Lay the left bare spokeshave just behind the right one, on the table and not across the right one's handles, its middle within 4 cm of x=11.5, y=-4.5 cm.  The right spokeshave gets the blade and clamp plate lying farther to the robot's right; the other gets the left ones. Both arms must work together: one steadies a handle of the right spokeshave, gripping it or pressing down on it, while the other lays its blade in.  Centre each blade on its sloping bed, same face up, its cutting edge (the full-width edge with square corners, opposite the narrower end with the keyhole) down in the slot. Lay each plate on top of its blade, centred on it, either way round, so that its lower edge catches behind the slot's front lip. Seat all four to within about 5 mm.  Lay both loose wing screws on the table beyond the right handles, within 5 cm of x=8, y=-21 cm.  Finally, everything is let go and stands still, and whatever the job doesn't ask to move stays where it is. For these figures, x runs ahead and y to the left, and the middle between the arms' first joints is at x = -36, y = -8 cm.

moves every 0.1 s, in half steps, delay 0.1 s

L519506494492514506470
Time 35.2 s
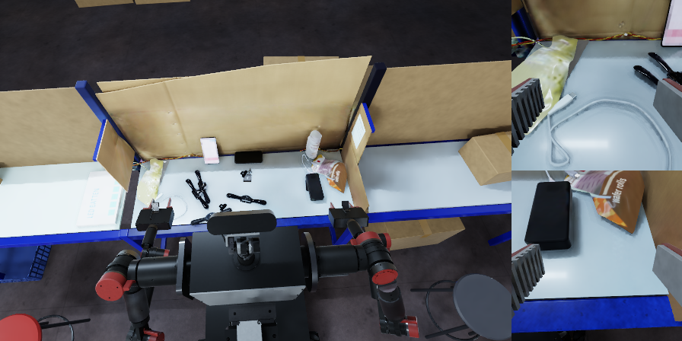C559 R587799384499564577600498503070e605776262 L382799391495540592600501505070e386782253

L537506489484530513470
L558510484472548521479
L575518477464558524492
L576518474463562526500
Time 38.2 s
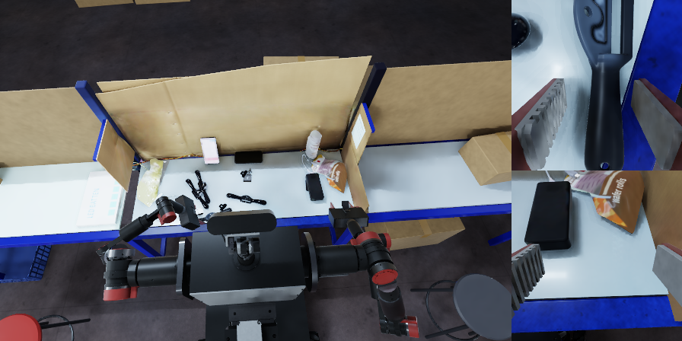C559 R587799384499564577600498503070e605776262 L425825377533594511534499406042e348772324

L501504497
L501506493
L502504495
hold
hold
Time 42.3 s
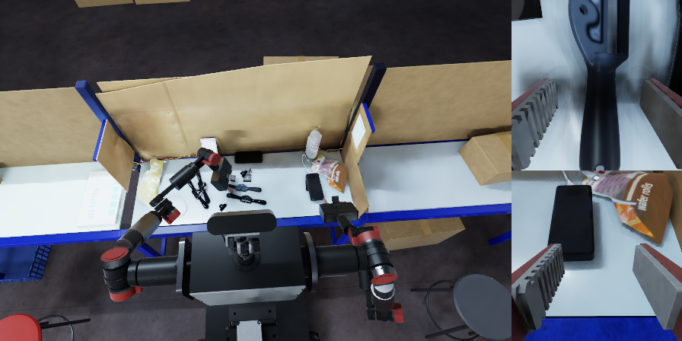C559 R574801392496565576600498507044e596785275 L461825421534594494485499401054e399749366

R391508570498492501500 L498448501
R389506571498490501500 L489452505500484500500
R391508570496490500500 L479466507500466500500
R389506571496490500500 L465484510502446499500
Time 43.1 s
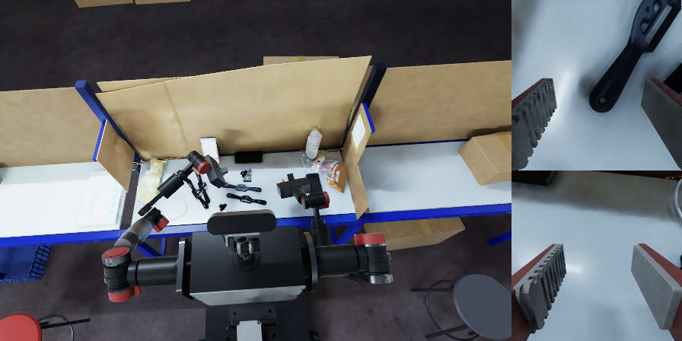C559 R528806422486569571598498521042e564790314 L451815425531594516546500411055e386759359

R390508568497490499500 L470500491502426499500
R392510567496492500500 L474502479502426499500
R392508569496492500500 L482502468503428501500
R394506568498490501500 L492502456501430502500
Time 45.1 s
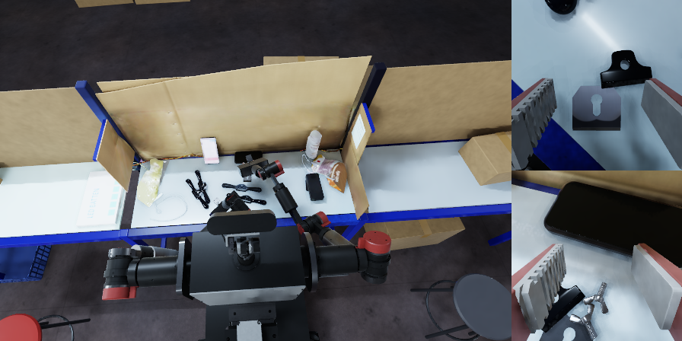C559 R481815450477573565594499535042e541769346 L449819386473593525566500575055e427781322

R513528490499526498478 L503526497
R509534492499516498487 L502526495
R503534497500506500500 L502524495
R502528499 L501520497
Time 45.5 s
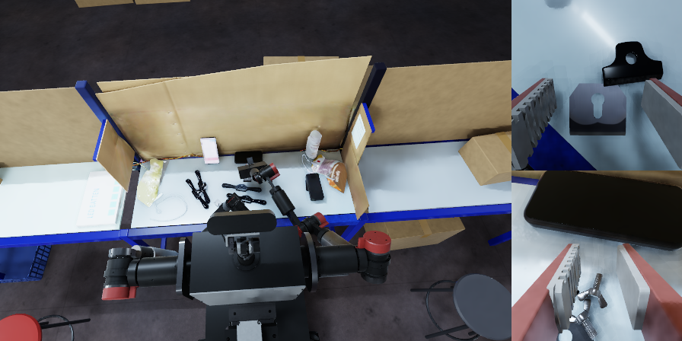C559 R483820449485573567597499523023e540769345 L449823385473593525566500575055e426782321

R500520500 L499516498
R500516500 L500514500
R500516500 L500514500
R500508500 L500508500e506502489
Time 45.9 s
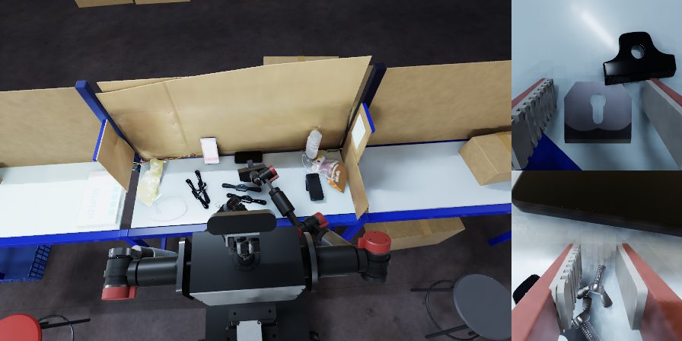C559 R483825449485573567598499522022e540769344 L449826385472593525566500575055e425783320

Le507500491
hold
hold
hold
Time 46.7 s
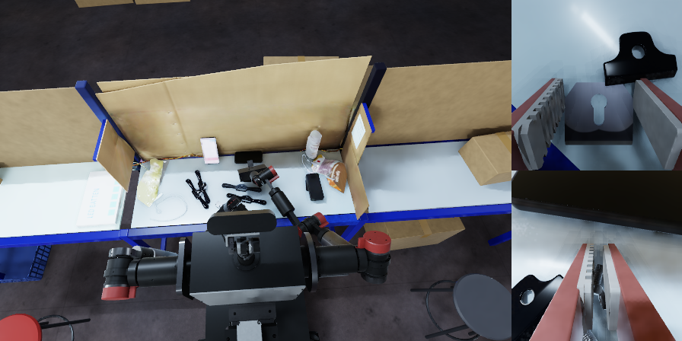C559 R483825449485573567598499522006e540769344 L449826385473593525566499575043e426783318

hold
hold
R500502500500500500506 L500502500500500500506
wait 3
R502474499 L501488493
R503446497 L503476488
R521456472 L504460505503506501500
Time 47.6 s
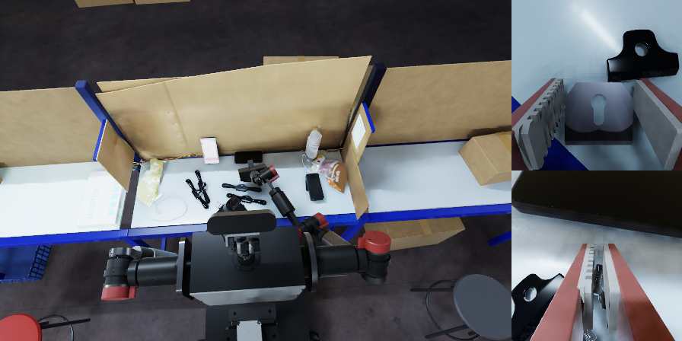C559 R484821449486573567598499522005e541770343 L449825384473593525566500575043e426783319

R539472449 L505448522507512501500
R563492417 L508462566517526499500
R582498400 L510482606526542500500
R585498397 L517486617533550501500e452512514
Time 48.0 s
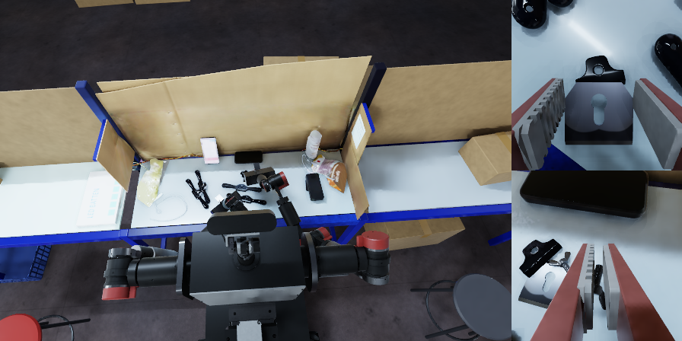C559 R494815436485572568598499522005e545779330 L451817393478590536577493563043e424782322

R585504393 L524488614535554500500e449516502
R570506410 L545488587537556500500
R558508428 L560490564539560501500
R538526456 L575490544539560501500
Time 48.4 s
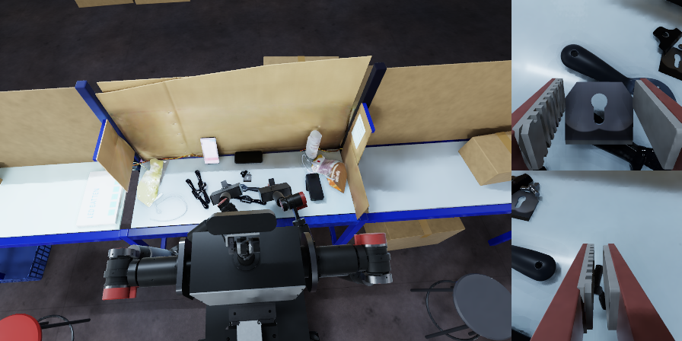C559 R510815416486572567598499522005e555788310 L460815415500576565596481522043e412785324

R519546477 L583490528538560502500e459518470
R507540491 L560498518528544504500e488516462
R501530497 L537506510517524504500
R500516500 L515520511510510509500
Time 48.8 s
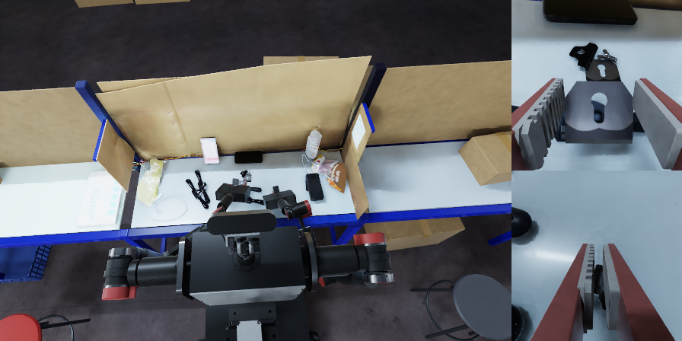C559 R514823411486573567598499522005e560790303 L474813421526559576596482481043e403789320

L497530512505498513500
L496516506501496508500e533504475
Le527504476
hold
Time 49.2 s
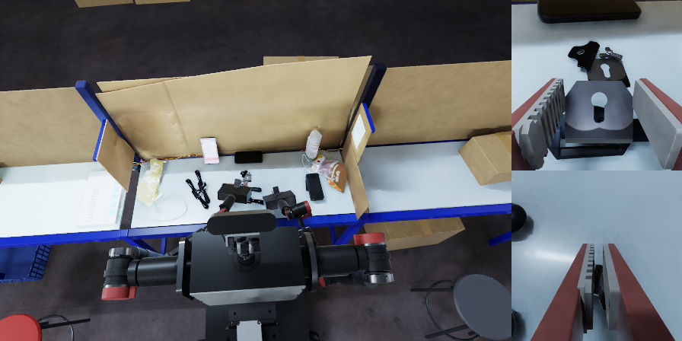C559 R514824411486573567598499522005e560790303 L475817423523558578597489479043e405789318

hold
hold
hold
hold
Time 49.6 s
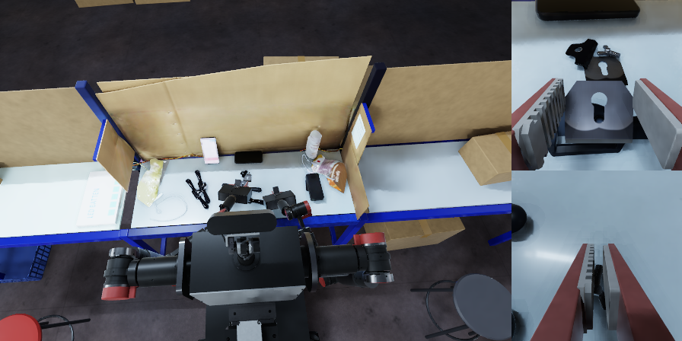C559 R514824411486573567598499522005e560790303 L475818423523558578597488480043e406789317

R500500500500500500535 L498506501503504501500
R500500500500500500535 L496514500503508501500
R500500500500500500526 L494516500
R500500500500500500514 L494516502e517504480
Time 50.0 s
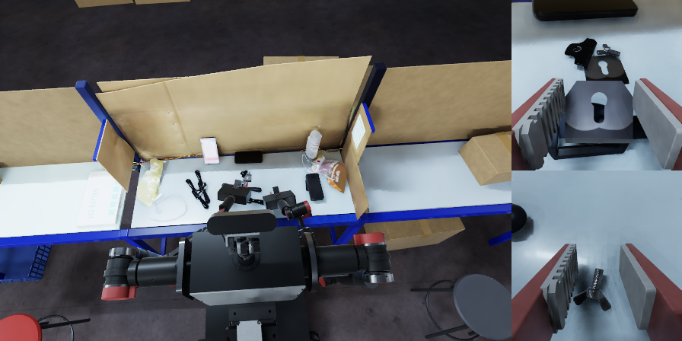C559 R514824411486573567598499522033e560790303 L474819423526557578597489476043e404789317

R500476500 L495510504501498502500e527504476
R500454500 L496506502
R500454500497490499500 L496504500500496506500
R498458501495480498500 L494504500499494509500
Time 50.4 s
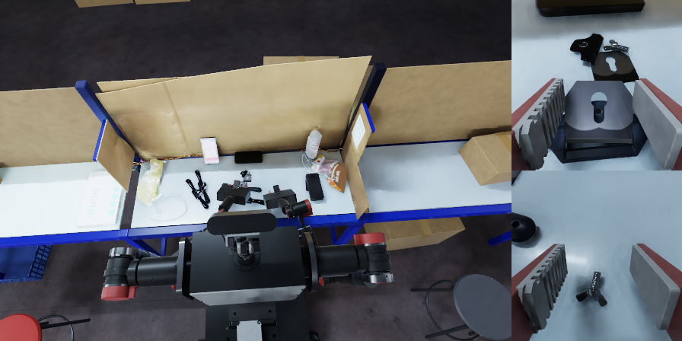C559 R513817410483574566597499525041e560790306 L473821424523557579597492478043e408790314

R498472501492468497500 L497504503500492511500
R498488501491460495500 L502504504504490514500e545494488
R498494501494470496500 L503500501503496507500e534496483
R501496502495480498500
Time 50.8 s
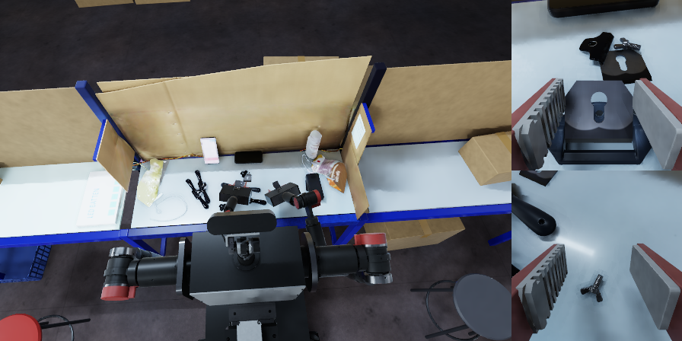C559 R513813411472577557589498546041e564790314 L473821424515557581598499482043e413789313

R502498499497490499500
hold
hold
hold
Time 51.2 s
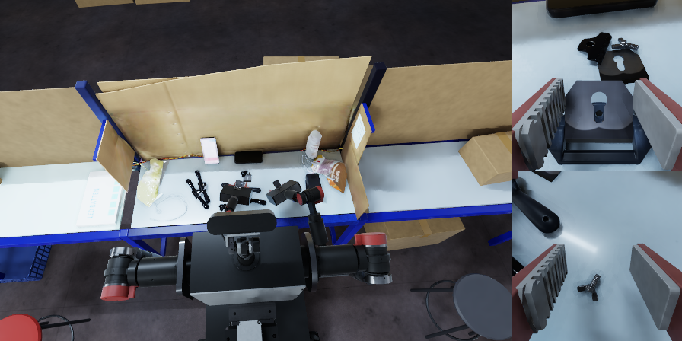C559 R514813411469578554586498552041e566790317 L473821424515557581598500482043e414789313

hold
L500502500500500500514
L500500500500500500512
L500500500500500500505
hold
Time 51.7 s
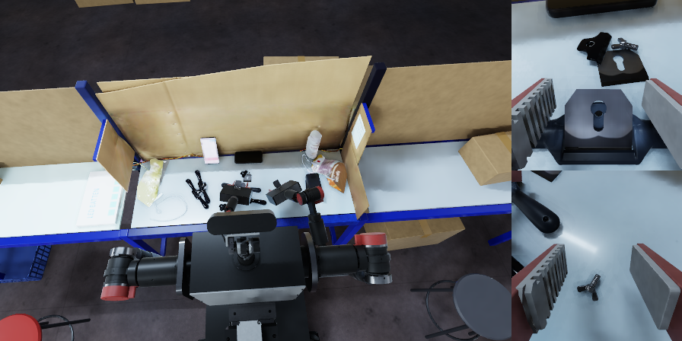C559 R514813411469578554586498552041e565790318 L473821424515557581598500482055e414789312

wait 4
R477500523501492502500 L498484494
R455502543502486504500 L498468490
R430502566504480505500 L490458487493504503500
R410498586506472504500 L485450485487508505500
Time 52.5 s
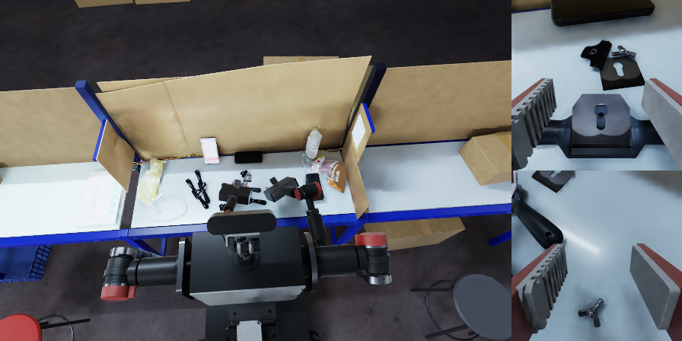C559 R505814419463577552580499560041e564787326 L471816422515560579598501481055e414789312

R407500589504472505500 L459478450470520511500e491502504
R409498588505474507500 L433504418455534517500e473504509
R431500568504480505500 L427512405450536515500
R450502547503486503500 L425516404449538519500
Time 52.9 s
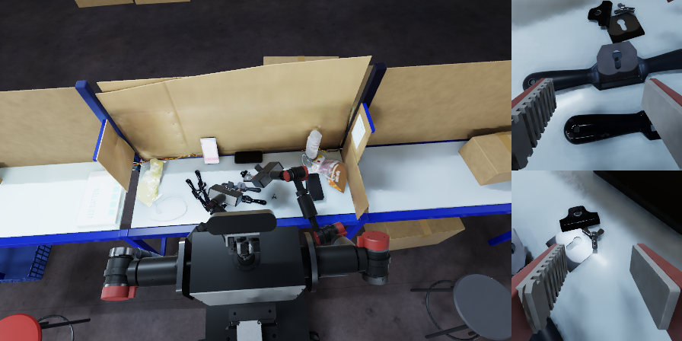C559 R489814435452574546568499573041e559780341 L462814409521578559593503462055e411789315

R470514528503492501500 L444512428462528514500
R488532512 L457512451474518511500
R495520504 L480522474487512505500
L491532489494504502500
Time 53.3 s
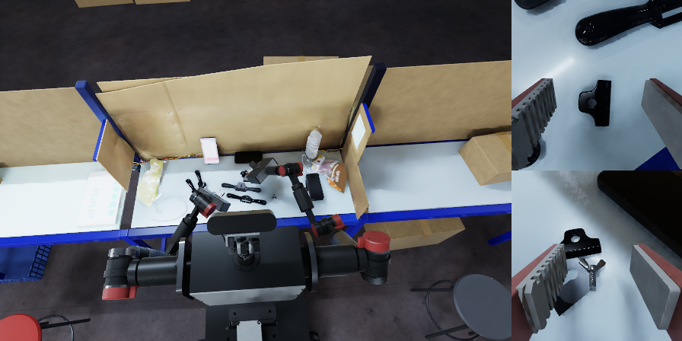C559 R483818440449574544564499576041e557776347 L451816396522592533583500445055e406788321

L496518495
L499504498
hold
hold
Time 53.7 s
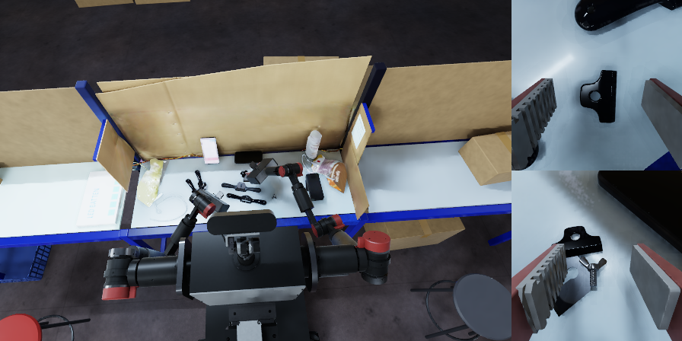C559 R483819440449574544564499576041e557776347 L449819395521593531583500444055e404788320

R500482504 L500516500499504498489
R500466511 L500532500497506499489
R498472531 L500528500498504501495
R496486547 L500520500
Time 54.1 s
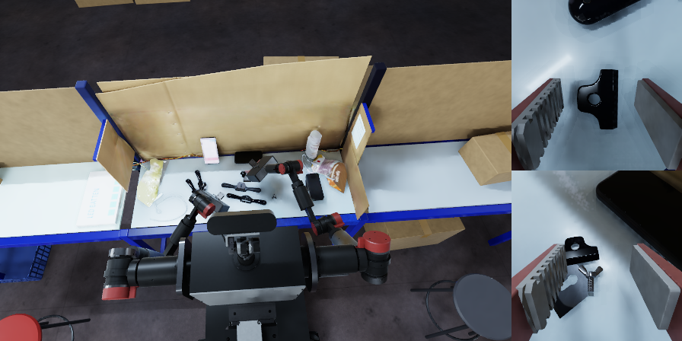C559 R483815443449573544564498577041e556774350 L450823395523593530581499442046e403789319

R498490542 L500518500
R498494531 L500516500
R498498516 L500510500
hold
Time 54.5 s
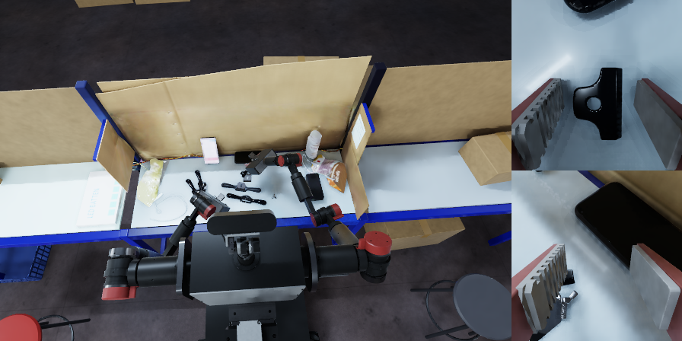C559 R482813450449574545564498577041e555768356 L450826395523593530581499442045e402789318

hold
hold
L500500500500502500480
L500500500500502500480
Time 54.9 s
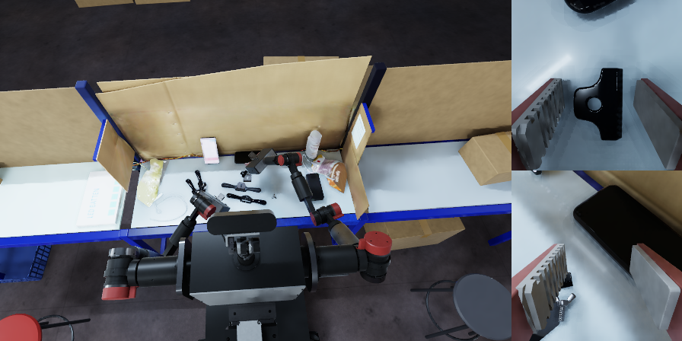C559 R482812451449573545564498577041e555768356 L449826395523593530581499442040e402789318

L500502500500500500489
L501502497500500500495
L501500497500500500495
L500500500500500500495
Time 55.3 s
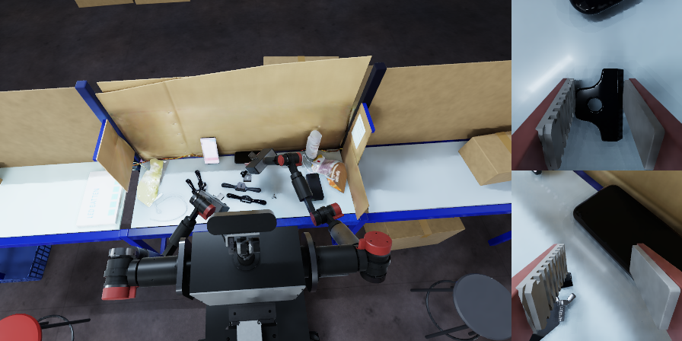C559 R482813451449573545564498577041e555768356 L449826395522592531581500441030e401789318

L502502499500500500505
hold
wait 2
L499478498
L499454498
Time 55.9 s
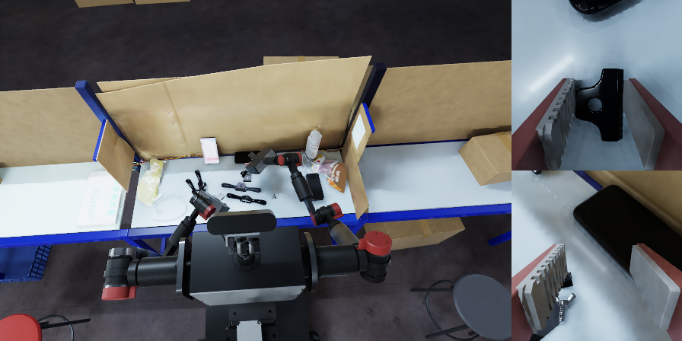C559 R482813451449573545564498577041e555768356 L449826395522593530581500441030e402789318

L510456509505512502500
L519462520510522504500
L533476536518540507500
L544488549528556510500
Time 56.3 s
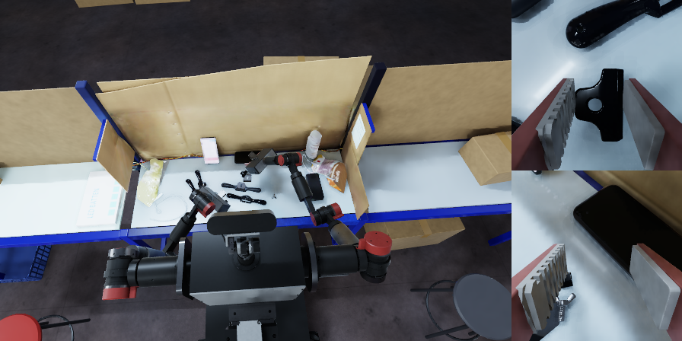C559 R482813451449573545564498577041e555768356 L453818397525591532572505431030e401787324

L546492552531558513500
L549492553531558513500
L549490555531560511500
L549490555531560511500
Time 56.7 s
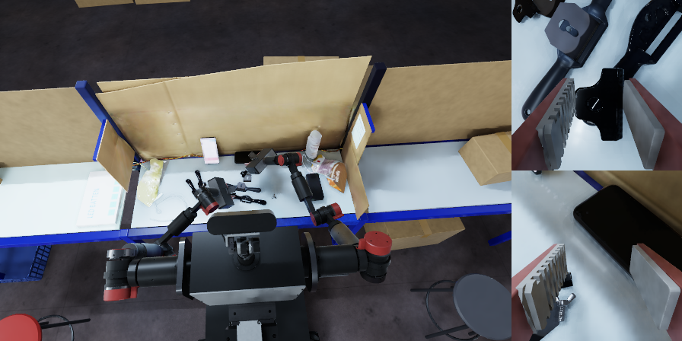C559 R482813451449573545564498577041e555768356 L464817408533585540534528410030e395783332

L545492550529554512500
L540492544526550511500e499476533
L529498533518536507500e508488518
L518508523510522504500
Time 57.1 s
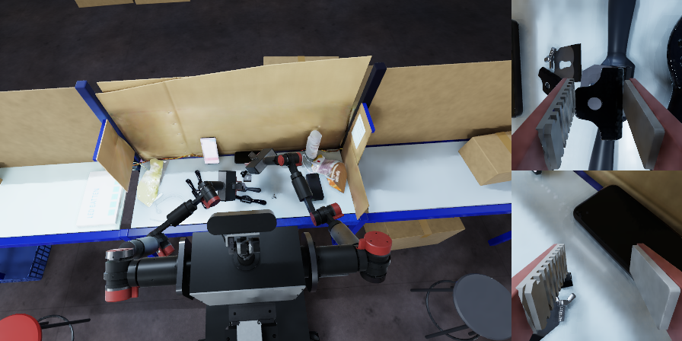C559 R482813451449573545564498577041e555768356 L473816419543580541492549413030e391778341

L510518509507512501500
L502526499
L499518498
L500504500e510506493
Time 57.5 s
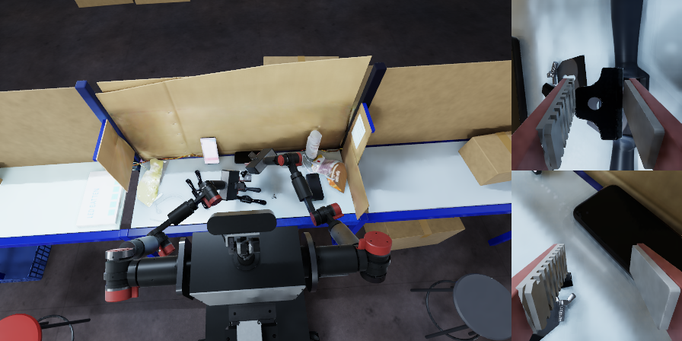C559 R482813451449573545564498577041e555768356 L475819420546579541487552415030e392778341

Le511504495
hold
hold
hold
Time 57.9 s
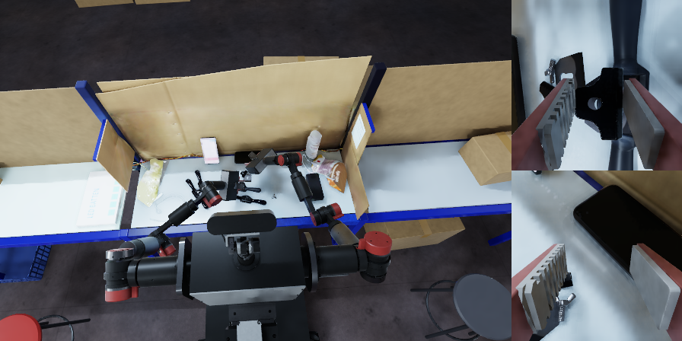C559 R482813451449573545564498577041e555768356 L475819420546579542487552416030e392778340

L496504500500502500500
L492510497500504500500
L496512495
L499512498
L500510500e512508488
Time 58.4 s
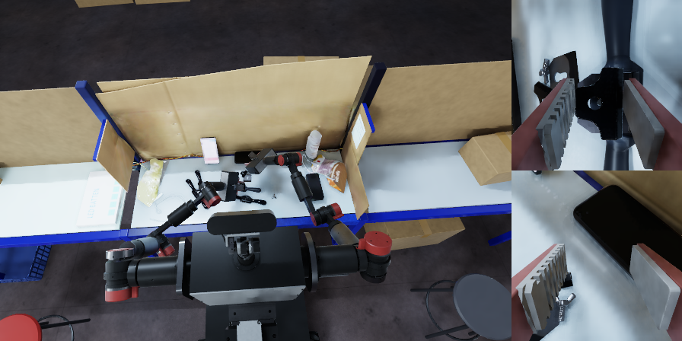C559 R482813451449573545564498577041e555768356 L474821420546579541486552416030e391779340

L499508498e514508487
L499504498
hold
hold
